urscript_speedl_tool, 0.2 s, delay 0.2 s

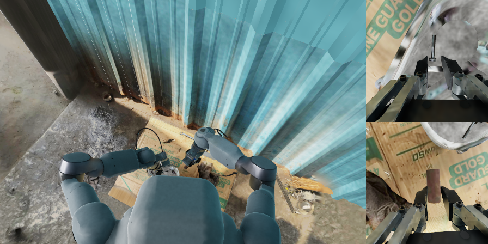R 51 1404 454, -23 96 -14, -75 -9 65, 21. L -102 1437 420, 21 98 6, 32 -1 -95, 21. Camera 1479, 1 89 46, 100 -1 0

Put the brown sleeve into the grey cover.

speedl(in_tool([0.004, 0.004, -0.007, 0.00, 0.00, 0.00]), a=5) # right
rq_move(255) # right
speedl(in_tool([-0.069, -0.123, -0.191, -0.24, 0.26, 0.81]), a=5) # left
rq_move(201) # left
